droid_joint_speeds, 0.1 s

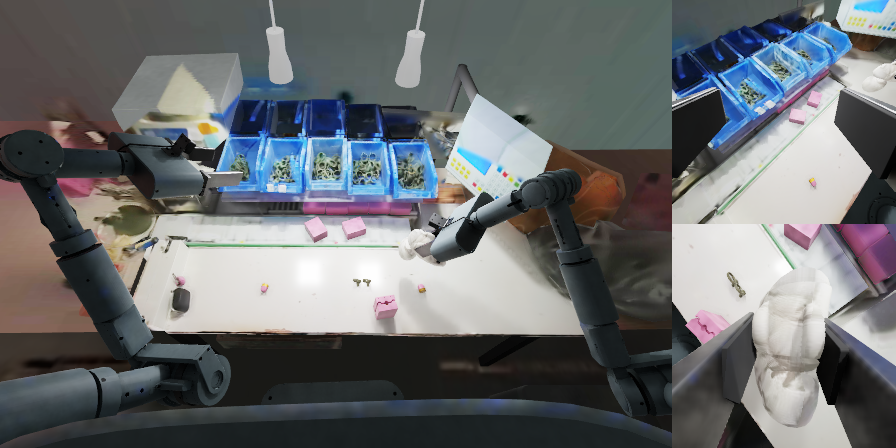R joints 129 -69 -106 -94 44 99 -29, 483 -240 181, 25 33 -91, 79 -61 -1, 37. L joints -117 -113 90 -126 -13 107 37, 562 216 386, 57 -57 -59, -72 -69 -2, 88. Base. Head -2 54. Camera 77 -3 853, 58 -2 -82, -3 -100 0

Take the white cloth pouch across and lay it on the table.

[0.63, -0.28, -0.37, 0.56, 0.40, 0.27, -0.97, 1.00, 0.63, 0.43, 0.19, 0.36, -1.04, -0.84, 0.53, 0.00, 0.000, 0.000, 0.00, 0.00, 0.00]
